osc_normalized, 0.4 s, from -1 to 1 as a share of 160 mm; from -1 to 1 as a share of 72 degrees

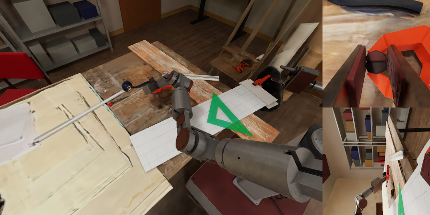R 318 -402 130, 96 29 0, 0 0 -100, 84. L 779 208 41, 64 -4 -76, -7 -100 0, 19. Camera 222 595 725, 46 -39 -79, -64 -76 0

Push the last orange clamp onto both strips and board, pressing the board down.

[0.000, 0.000, 0.000, 0.000, 0.000, 0.000, -1.00, -0.045, -0.141, 0.029, 0.004, 0.002, -0.065, 1.00]
